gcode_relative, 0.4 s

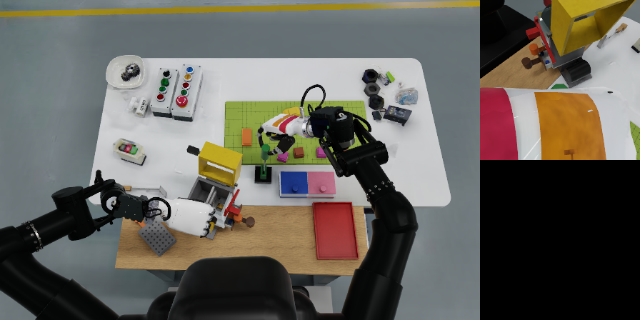R 492 -78 224, -51 57 -64, 75 67 0, 22, tips -71 113 181, -80 165 200, -69 120 145, -87 120 134, -108 124 127. L 277 115 210, 4 6 -100, -12 -99 -6, 32, tips -1 139 171, 4 196 183, 17 144 132, 32 153 122, 53 161 116. Camera 19 -29 1207, 41 2 -91, 2 -100 -2

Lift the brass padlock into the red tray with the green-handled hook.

T1 G91 G1 X-11.0 Y4.0 Z22.1 A0.1 B0.2 C-0.5 S5.3
T2 G91 G1 X12.3 Y7.5 Z9.5 A-1.1 B-0.6 C4.7 S37.6
